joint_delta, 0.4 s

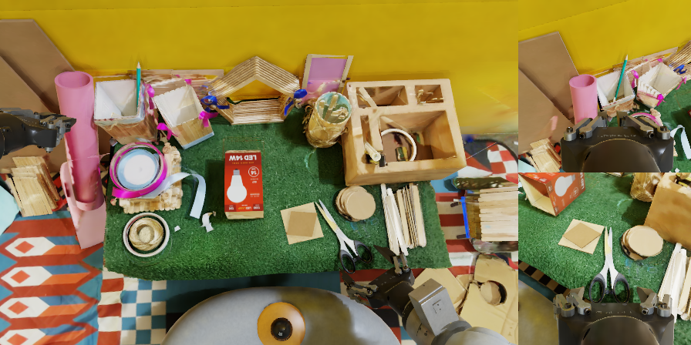R joints -28 19 -64 127 71 -16 36, 321 -159 16, 50 29 -82, 51 -86 1, 81. L joints -77 -33 132 -106 -119 31 -13, 541 333 230, 48 -9 -87, -28 -96 -5, 16. Camera 308 41 776, 25 -1 -97, -3 -100 0

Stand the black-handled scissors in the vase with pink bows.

R496505497492497504498502 L500500500500500500500501
